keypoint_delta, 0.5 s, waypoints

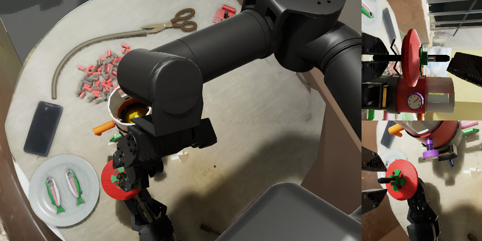R -116 778 56, -37 92 -14, 34 -1 -94, 32. L -125 908 52, -54 0 84, 84 0 54, 12. Camera 1005, 0 98 22, 100 0 0

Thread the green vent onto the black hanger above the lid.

R481484499525511513534512507 L500500500490500494510500506
